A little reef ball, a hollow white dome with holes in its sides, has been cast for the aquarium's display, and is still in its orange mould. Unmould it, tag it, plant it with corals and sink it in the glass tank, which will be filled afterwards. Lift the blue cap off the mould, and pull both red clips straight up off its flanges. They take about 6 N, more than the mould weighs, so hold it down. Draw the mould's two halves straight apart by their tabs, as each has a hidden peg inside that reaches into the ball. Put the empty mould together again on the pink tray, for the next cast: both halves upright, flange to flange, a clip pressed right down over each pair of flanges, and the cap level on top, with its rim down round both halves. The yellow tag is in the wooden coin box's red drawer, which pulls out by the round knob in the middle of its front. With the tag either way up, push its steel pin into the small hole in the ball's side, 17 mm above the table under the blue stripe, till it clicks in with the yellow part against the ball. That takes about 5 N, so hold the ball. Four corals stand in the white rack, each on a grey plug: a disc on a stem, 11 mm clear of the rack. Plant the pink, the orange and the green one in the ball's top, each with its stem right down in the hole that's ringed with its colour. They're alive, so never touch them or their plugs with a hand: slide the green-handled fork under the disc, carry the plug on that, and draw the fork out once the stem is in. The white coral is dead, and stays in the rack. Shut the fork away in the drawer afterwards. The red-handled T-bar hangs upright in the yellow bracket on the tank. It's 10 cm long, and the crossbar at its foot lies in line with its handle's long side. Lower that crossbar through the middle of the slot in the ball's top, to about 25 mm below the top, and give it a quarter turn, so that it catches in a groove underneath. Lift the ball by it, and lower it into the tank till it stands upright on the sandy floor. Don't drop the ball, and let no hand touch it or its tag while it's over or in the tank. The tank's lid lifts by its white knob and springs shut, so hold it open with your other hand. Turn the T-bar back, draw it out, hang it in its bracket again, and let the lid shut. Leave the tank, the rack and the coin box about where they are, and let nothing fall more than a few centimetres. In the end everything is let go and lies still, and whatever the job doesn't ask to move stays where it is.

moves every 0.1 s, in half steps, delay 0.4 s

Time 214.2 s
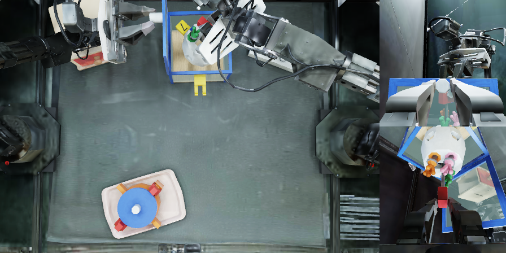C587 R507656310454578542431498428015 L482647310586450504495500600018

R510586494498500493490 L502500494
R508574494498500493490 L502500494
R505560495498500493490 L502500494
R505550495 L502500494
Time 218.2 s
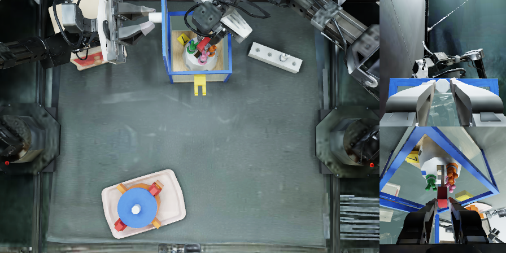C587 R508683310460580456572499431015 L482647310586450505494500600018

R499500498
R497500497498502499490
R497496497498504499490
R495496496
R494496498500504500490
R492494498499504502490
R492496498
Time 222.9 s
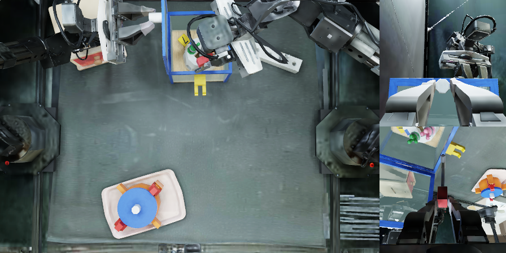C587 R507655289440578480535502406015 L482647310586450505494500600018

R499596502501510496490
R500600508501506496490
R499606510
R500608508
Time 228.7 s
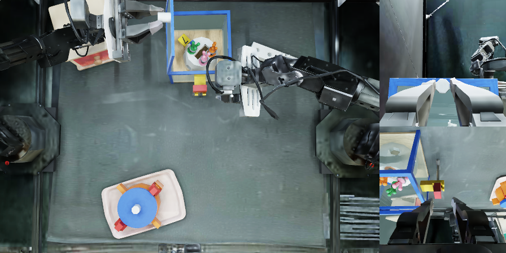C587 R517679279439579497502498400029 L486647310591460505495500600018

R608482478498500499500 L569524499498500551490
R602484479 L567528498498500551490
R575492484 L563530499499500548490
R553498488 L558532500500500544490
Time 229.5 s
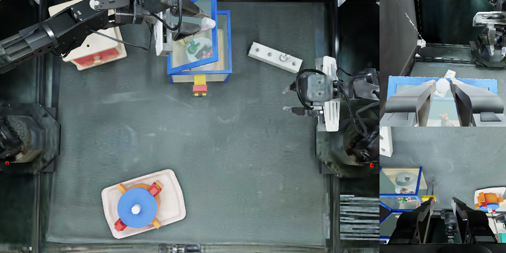C587 R555670272438578499502500400029 L509657311597526504495502600018

R499506502 L542556497501504548490
R499504502 L538558496500504550490
R499504502 L530548496501504540490
L522534496502502530490
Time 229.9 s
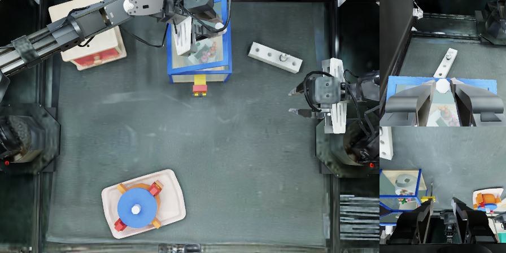C587 R558670271438578498503500400029 L518666311583555503495503600018

L518522495502502521490
L516516496501502517490
L512510495501502513490
L511506497500500508490
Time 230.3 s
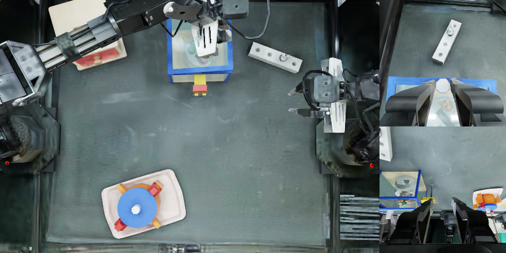C587 R558670271438579498502499400029 L522676311566575502495502600018

L510498494
L510490494
L509488496
L510488494
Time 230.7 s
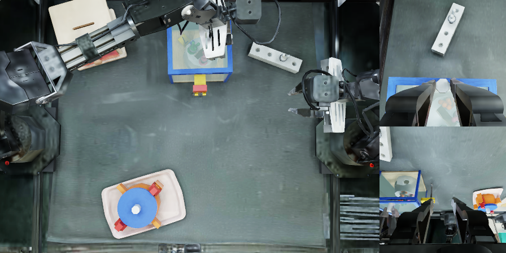C587 R558671271438579497502498400029 L523682311554584502495501600018

L510488494
L508488494
L508488494
L507490496
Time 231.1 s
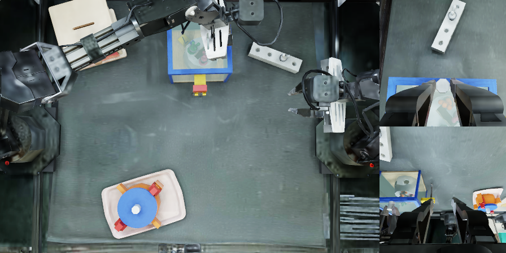C587 R558671271438579497502498400029 L523683311552586502495501600018

L507488496501500498525
L507488496501500498525
L505492495501502498520
L495504511
L491506518
L491504516
L492504514
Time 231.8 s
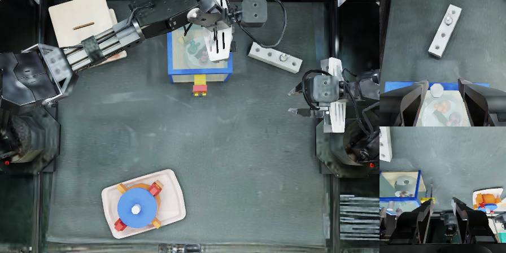C587 R558671271438579497502498400029 L525681309553585501496501600040

L489492511
L488480507
L479460502
L472438503
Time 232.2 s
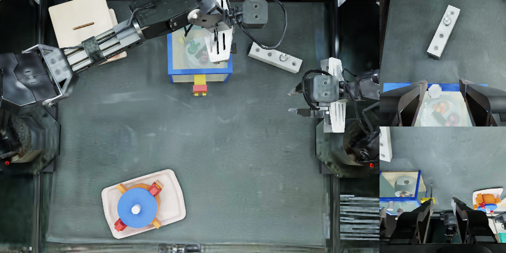C587 R558671271438579497502498400029 L525681309553585501496501600042

L446436501
L423450499
L395466497
L374474496
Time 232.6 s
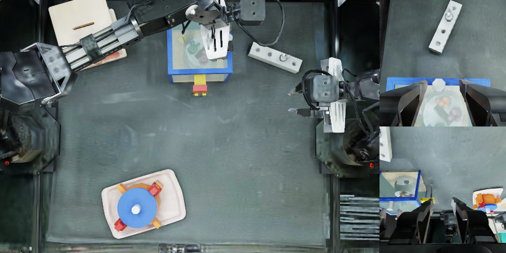C587 R558671271438579497502498400029 L522680310551586500496502600042

L365478493
L361482492501496498500
L372488491
L382488490
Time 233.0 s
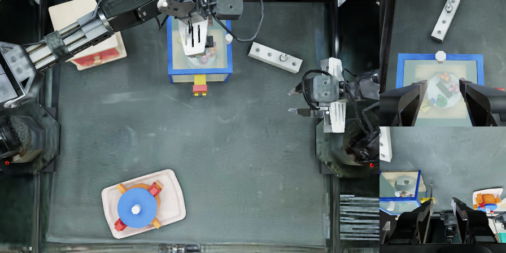C587 R558671271438579497502498400029 L508673310552585501497501600042

L413496490
L440498491
L471504492
L488506492
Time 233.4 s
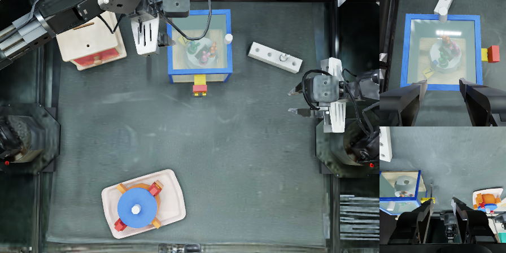C587 R558671271438579497502498400029 L485670309553585502496500600042

L494506492
L495506495
L497506495
L497504497
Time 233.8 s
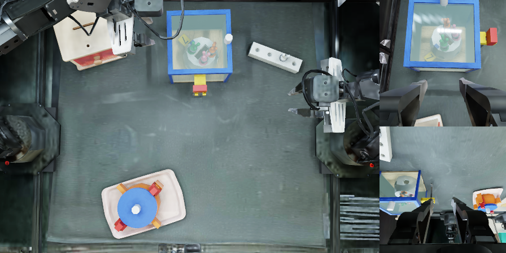C587 R558671271438579497502498400029 L476669309553585503495500600042

hold
hold
hold
hold
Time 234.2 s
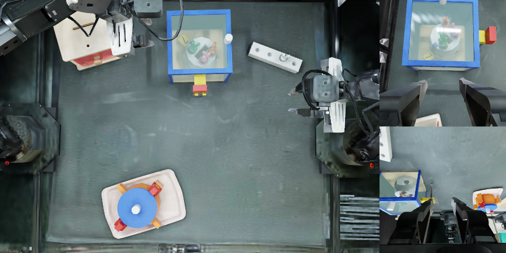C587 R558671271438579497502498400029 L476669309553585502495501600042

hold
hold
hold
hold
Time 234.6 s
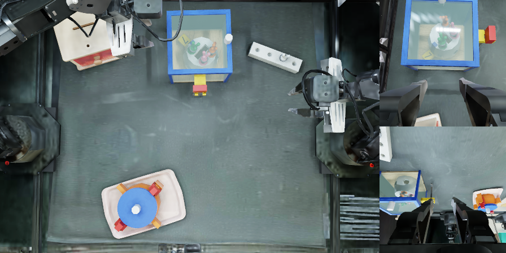C587 R558671271438579497502498400029 L475669308553585502495501600042

hold
hold
hold
hold
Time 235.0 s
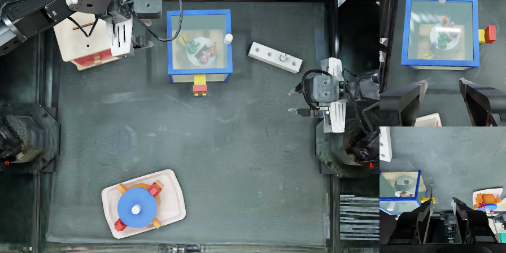C587 R558671271438579497502498400029 L475669308553585502495501600042

hold
hold
